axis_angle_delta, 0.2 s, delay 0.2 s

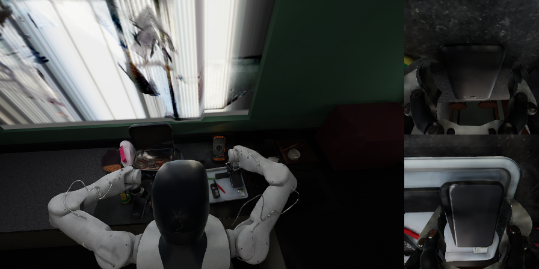R 473 -303 28, 8 -2 -100, 11 -99 3, 71. L 332 317 12, -13 1 -99, -10 -99 0, 97. Camera -126 -67 1145, 65 -3 -76, -6 -100 -1

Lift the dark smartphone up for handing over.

right position: 0.0 0.1 1.3; rotation: -0.29 -0.03 0.96 0.2; gripper: 3.1
left position: 0.0 0.0 2.5; rotation: -0.10 -0.99 -0.01 2.2; gripper: 9.7
